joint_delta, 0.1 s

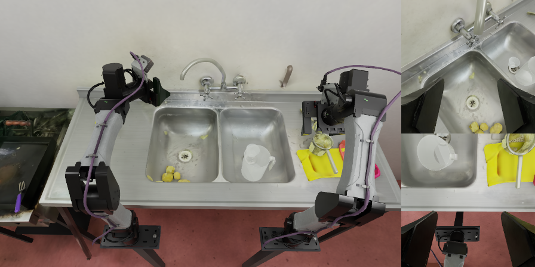R joints -12 85 109 -87 -5 -11, 272 -338 311, 47 -1 -88, 1 -100 1, 87. L joints 2 88 82 -13 42 8, 445 193 319, 72 -65 -25, -65 -75 9, 73. Camera -190 47 964, 56 0 -83, 1 -100 1

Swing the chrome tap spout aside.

L488528484634555470499
